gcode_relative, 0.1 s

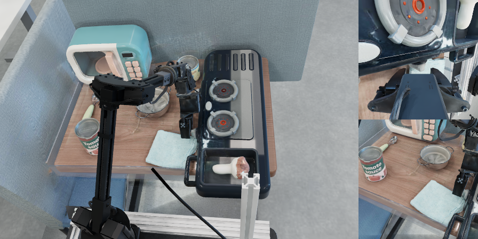R 293 -135 33, -57 -4 -82, -82 3 57, 39. Camera -205 -248 744, 59 15 -79, 8 -99 -13

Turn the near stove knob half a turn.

G91 G1 X-0.8 Y-0.8 Z-0.4 A0.0 B0.0 C0.0 S40.1
